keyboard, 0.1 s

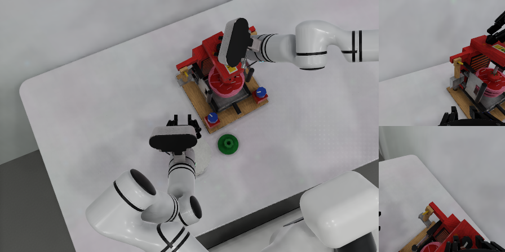R 81 1173 477, -45 82 36, 26 -26 93, 33. L -14 1245 313, 0 67 74, 100 -2 1, 27. Camera 1420, 0 97 23, 100 0 0

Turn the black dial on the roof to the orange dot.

R> r1 x20
